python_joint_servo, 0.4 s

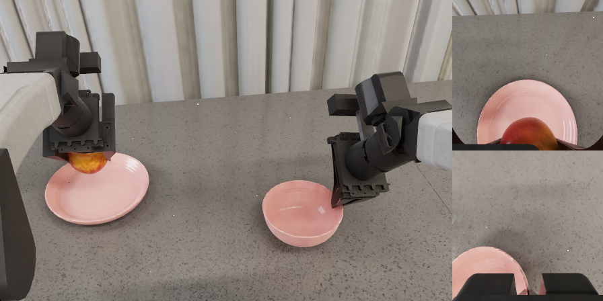R joints 7 92 72 -35 -8 6, 377 -177 67, 54 21 -81, 12 -98 -18, 3. L joints -2 113 104 -42 0 -1, 495 236 103, 63 -1 -78, -1 -100 1, 62. Camera -124 60 601, 77 -8 -63, -10 -99 0
right.servo_j([0.122, 1.613, 1.262, -0.615, -0.144, 0.102])
right.gripper.move(0.003)
left.servo_j([-0.038, 1.977, 1.822, -0.738, -0.005, -0.021])
left.gripper.move(0.062)

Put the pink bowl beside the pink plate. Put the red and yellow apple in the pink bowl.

right.servo_j([0.122, 1.594, 1.295, -0.622, -0.143, 0.099])
right.gripper.move(0.000)
left.servo_j([-0.037, 1.947, 1.831, -0.744, -0.007, -0.018])
left.gripper.move(0.022)
